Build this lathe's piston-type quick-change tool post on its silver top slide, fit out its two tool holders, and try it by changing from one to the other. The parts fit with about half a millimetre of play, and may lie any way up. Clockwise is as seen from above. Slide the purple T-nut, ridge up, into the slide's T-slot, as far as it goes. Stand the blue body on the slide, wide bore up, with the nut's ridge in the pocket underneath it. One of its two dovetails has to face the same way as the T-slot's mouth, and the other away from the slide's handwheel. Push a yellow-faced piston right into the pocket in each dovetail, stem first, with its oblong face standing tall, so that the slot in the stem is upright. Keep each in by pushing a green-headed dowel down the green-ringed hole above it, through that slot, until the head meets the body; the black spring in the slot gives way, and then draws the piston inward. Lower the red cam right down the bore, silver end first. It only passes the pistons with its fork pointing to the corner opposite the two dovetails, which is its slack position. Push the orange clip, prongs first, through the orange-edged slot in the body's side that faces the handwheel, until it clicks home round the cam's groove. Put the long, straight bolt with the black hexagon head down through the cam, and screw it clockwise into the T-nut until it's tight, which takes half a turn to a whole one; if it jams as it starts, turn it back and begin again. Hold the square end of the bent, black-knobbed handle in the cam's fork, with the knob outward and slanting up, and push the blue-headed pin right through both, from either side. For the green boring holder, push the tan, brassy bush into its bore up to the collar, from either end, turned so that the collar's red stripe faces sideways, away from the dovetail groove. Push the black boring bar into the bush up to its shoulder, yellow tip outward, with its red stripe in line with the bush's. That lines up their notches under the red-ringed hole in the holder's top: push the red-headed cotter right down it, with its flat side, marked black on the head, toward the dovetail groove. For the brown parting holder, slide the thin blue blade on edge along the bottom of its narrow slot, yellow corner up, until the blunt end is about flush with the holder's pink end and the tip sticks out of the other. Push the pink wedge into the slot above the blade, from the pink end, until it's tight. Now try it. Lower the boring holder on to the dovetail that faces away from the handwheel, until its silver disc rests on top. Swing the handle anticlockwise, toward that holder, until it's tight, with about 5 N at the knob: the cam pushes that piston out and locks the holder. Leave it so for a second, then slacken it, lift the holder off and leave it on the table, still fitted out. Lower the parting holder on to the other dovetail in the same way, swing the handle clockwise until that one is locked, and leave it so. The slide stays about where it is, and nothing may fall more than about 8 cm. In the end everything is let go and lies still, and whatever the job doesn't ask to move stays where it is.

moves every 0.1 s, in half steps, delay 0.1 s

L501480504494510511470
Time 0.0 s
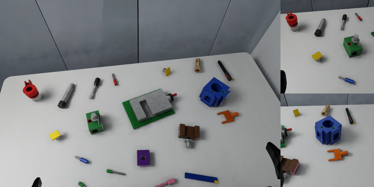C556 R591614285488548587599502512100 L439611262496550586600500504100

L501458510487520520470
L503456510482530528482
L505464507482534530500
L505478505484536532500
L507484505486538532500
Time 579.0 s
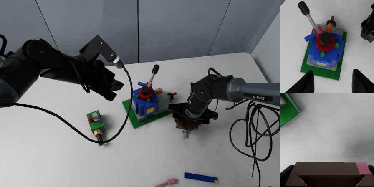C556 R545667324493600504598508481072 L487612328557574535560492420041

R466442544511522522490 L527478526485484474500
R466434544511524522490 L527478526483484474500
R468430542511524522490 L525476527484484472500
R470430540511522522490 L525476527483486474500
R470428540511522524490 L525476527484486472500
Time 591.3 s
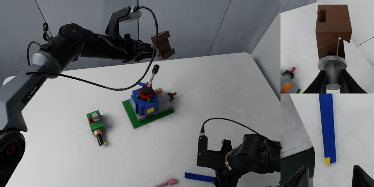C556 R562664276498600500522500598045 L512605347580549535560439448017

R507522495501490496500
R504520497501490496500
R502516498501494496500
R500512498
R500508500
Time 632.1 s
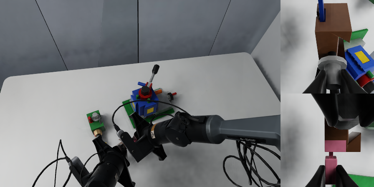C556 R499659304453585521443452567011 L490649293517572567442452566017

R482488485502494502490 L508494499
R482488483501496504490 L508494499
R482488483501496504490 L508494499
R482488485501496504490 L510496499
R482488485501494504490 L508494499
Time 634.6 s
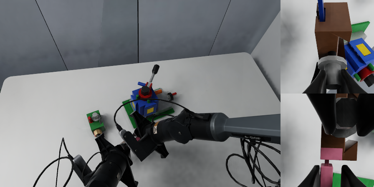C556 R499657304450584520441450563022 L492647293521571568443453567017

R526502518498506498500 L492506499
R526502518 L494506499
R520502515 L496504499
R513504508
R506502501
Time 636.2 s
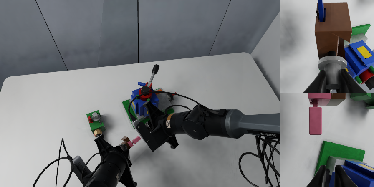C556 R510654314450580534447441560005 L492648293520571567443453567017

R547442512533492525500
R524458501521488521500
R491474493509478523500
R467488490503470525500
R445506487493464525500
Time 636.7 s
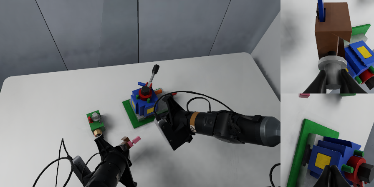C556 R517645317438565544454424546000 L492648293520571567443453567017

R433526485485460522500
R433542485478462517500
R440544484474464515500
R460534485481474510500
R473532478479476507500
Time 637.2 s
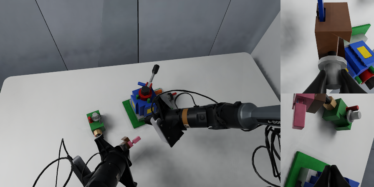C556 R507650316422559522454423543000 L492648293520571567443453567017

R479532475477478505500
R481534475477478505500
R490530472479480503500
R495522473482482502500
R499516474484486500500
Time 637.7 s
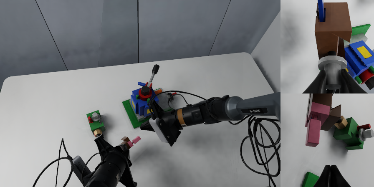C556 R504656313419558505451427547000 L492648293520571567443453567017

R501514476484488500500
R501514476486488500500
R501514476486488500500
R501514480488490500500
R500510484490492501500
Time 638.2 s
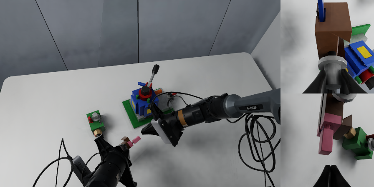C556 R505657309419558495448430549000 L492648293520571567443453567017

R497508490492494499500
R497506492494496499500
R497506492
R497508492
R497506494
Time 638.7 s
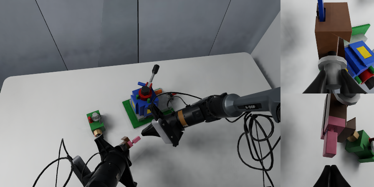C556 R505658308419558492447432550000 L492648293520571567443453567017

R499504496
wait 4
R496500497
R491500493
R491500493
R491502495
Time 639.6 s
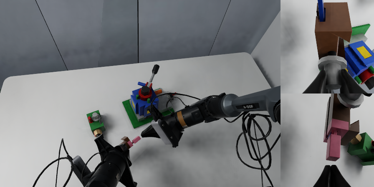C556 R504659307419558490446432550000 L492648293520571567443453567017

R492502499
R492502501
R492498497500500502500 L504496501
R491496491499498504500 L510494501500502498490
R493496491 L510494501
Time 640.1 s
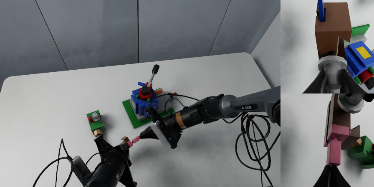C556 R503659306419557490446432550000 L491648293519571567443452567017

R491494489499496504500 L514490504502504498490
R488490482497494506500 L518486504504506497490
R487488478497492508500 L522484505504506497490
R485486474497490510500 L525480507505508495490
R485486474497492508500 L525480507505508495490
R487486474497492508500 L525482507505506495490
R487486474497492508500 L526482505505508495490
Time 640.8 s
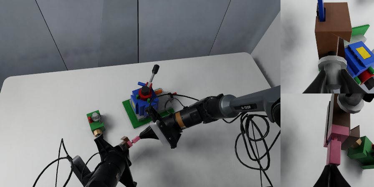C556 R503659306418557489446432550000 L491648293519571567443452567017

R487486474497492508500 L526482505505508495490
R487486474497492508500 L526482505505506495490
R485486474497492508500 L526482505505506495490
R487488474497492508500 L524482505505506495490
R487488476497492506500 L524484505503506494490
R487488474497492506500 L524484505503506494490
R487488474497492506500 L524484505503506494490
R487488474497492506500 L524484503503506494490
R487488474497492506500 L524484503503506494490
R489490474497492506500 L524484503503506494490
R489490474497492506500 L524484503503506494490
R487488474497492506500 L524484503503506494490
R487488474497492506500 L524484503503506494490
R490494481497494504500 L516490502503504496490
R493498489500498500500 L510496501500500498490
R497500496502500498500 L504500501498500500490
R498502502503502496500 L500504498498498500490
R505502507
R511500510
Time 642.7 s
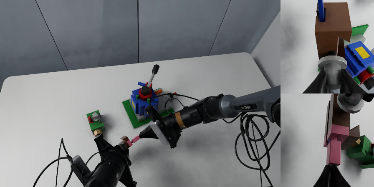C556 R503659307418557490447432550000 L491648293519571568443452567017

R511500510
R514498514
R518498517
R519500521
R521500523 L496504497
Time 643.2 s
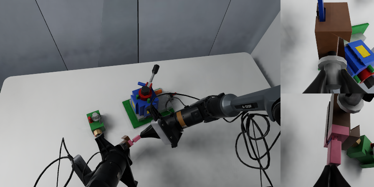C556 R504658307418556489447432551000 L492648294519571568443452567017

R523500527504504497500 L494504497
R521502525504504497500 L494506497
R519502527504506497500 L494506497
R515502526504508497500 L494504497
R513502524504508497500 L494504497
